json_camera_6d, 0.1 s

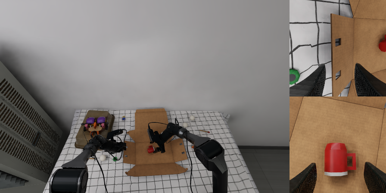R 59 338 906, -48 69 54, -28 -71 65, 60. L -144 334 852, 45 46 76, 88 -35 -31, 37. Camera 936, 0 -69 -73
{"right": {"position": [0.059, 0.338, 0.906], "rotation": [-0.828, -0.161, -0.537, -0.283, -0.707, 0.648], "gripper": 0.060}, "left": {"position": [-0.144, 0.334, 0.852], "rotation": [-0.130, -0.812, 0.569, 0.884, -0.355, -0.305], "gripper": 0.037}}

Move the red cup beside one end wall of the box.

{"right": {"position": [0.052, 0.349, 0.914], "rotation": [-0.827, -0.175, -0.534, -0.277, -0.698, 0.660], "gripper": 0.061}, "left": {"position": [-0.144, 0.333, 0.852], "rotation": [-0.128, -0.812, 0.570, 0.883, -0.355, -0.306], "gripper": 0.036}}
